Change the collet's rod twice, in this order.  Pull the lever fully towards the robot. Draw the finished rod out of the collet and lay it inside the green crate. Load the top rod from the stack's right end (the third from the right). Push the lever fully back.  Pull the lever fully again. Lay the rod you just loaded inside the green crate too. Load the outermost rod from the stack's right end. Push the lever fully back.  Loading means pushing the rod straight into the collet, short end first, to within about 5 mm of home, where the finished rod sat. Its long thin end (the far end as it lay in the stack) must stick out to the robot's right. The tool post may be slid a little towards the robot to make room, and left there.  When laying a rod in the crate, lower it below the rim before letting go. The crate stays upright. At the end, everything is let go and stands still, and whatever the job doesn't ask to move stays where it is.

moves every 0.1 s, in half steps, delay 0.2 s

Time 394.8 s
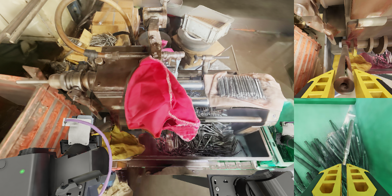C562 R695715300525583550597481482004 L452615279498575566600506496026

R483534488499504506500
R487528489499504506500
R487526489499504506500
R485526488499504508500
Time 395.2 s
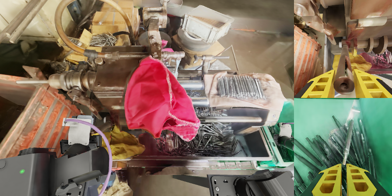C562 R694717299525583550597481482004 L452615279498575566600506496026

R485528488499504508500
R483528488499504508500
R483528488499504508500
R485526488499504508500
R483526488499504508500
R483526488499504510500
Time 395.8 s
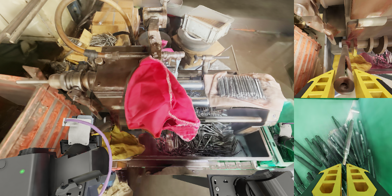C562 R694717299526583550596481482004 L452615279498575566600506496026

R483526488499504510500
R483526488499502510500
R483526488499504510500
R483526486499504510500
R481528486499504510517
R481526486499504510517
R483526486499504510512
R481528486497504510500
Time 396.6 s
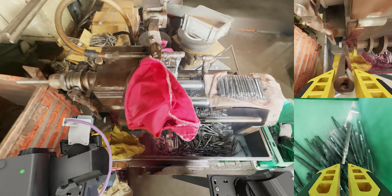C562 R694717299526583550596481482014 L452615279498575566600506496026

R483528486497504510500
R483528486497504510500
R483528486497504510500
R481528486497504510500
R481508486497504510500
R481484486497504510500
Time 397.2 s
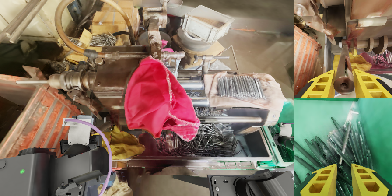C562 R694717300526582550596480482020 L452615279498575566600506496026

R481458486497504510500
R495424491499504506500
R524374503
R539342510503504494500
